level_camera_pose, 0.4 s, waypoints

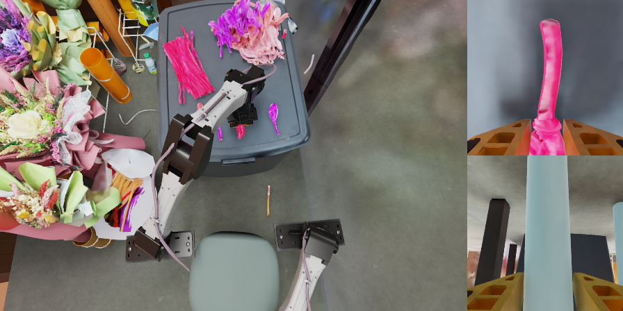R 86 1110 -231, 3 65 76, -100 6 -1, 35. L 17 810 394, -1 100 2, 99 1 14, 22. Camera 822, -1 95 32, 100 1 0
R521777192503565576400506499035 L504703349499600502599501514022

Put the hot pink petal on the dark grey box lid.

R521777192503565576400506499000 L504702349499600503599501514000
